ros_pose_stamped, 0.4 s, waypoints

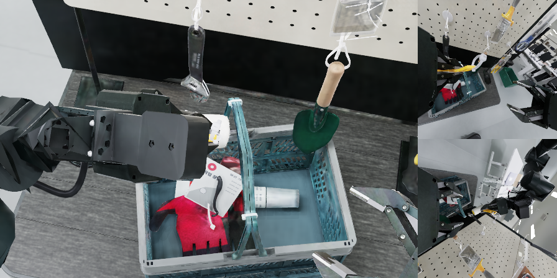R 392 -67 391, 53 80 -28, 77 -33 54, 65. L 471 87 376, 49 -57 -66, -83 -7 -56, 9. Camera 155 17 911, 51 10 -86, 19 -98 0
right_pose: {position: {x: 0.3916, y: -0.0665, z: 0.3908}, orientation: {x: -0.564, y: -0.566, z: -0.590, w: 0.116}}
right_gripper: {position: 0.0647}
left_pose: {position: {x: 0.4713, y: 0.0869, z: 0.3763}, orientation: {x: 0.602, y: -0.683, z: 0.413, w: 0.007}}
left_gripper: {position: 0.0086}

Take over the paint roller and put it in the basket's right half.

right_pose: {position: {x: 0.3901, y: -0.0595, z: 0.4083}, orientation: {x: -0.544, y: -0.601, z: -0.576, w: 0.107}}
right_gripper: {position: 0.0521}
left_pose: {position: {x: 0.4589, y: 0.0478, z: 0.3689}, orientation: {x: 0.532, y: -0.749, z: 0.395, w: -0.019}}
left_gripper: {position: 0.0000}
